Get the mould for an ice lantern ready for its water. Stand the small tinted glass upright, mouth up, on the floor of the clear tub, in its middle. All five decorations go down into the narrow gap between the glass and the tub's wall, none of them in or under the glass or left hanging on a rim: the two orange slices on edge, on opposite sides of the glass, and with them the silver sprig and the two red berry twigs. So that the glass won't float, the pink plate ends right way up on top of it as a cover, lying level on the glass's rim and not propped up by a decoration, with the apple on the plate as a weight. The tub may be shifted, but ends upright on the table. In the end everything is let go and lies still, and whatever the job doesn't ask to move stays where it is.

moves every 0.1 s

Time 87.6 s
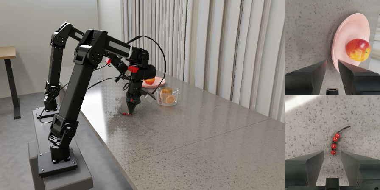C519 R486610496482598498494501600031 L486602598558575531566434536023

R501506501
R501506501
R501507501
R501507501
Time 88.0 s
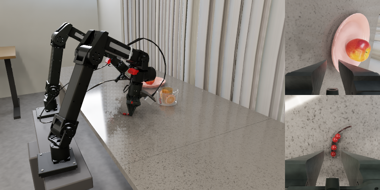C519 R486612496482598498494501600031 L486602598558575531566434536023

R501504501
R501502501
R501501501501500500468
R501501501501500500468
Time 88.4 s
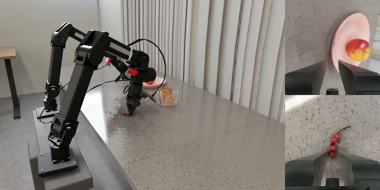C519 R486612496482598499494500600013 L486602598558575531566434536023

R501501499500500499482
R502501499500500499492
R502501499500500499492
R502501499500500500492
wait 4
R501495500
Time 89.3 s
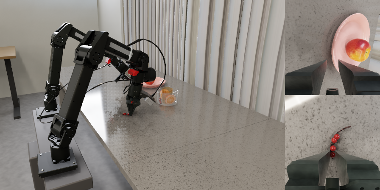C519 R486612496482598499494499600009 L486602598558575531566434536023

R500489500
R501484501500498495492
R502482502500496491492
R506478506501493486492
